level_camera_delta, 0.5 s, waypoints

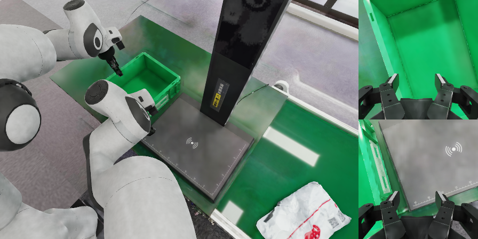R -125 671 333, 23 95 21, 51 7 -86, 60. L -297 668 623, 10 99 11, 51 4 -86, 60. Camera 878, 0 89 46, 100 0 0

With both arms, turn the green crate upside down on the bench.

R424534611499465488501 L480531604499464494500
